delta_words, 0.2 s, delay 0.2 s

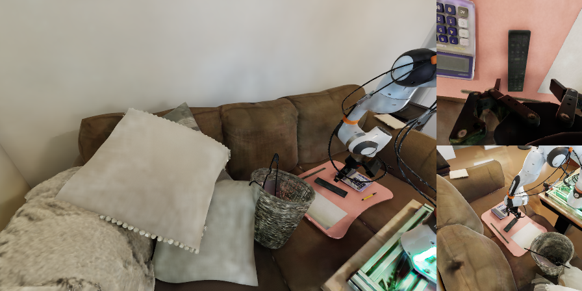R 716 748 807, -15 98 12, -74 -3 -68, 88. Camera 1025, 3 57 82, 100 -6 0

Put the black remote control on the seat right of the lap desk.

R right 2 down 8 away 5 tipaway 1
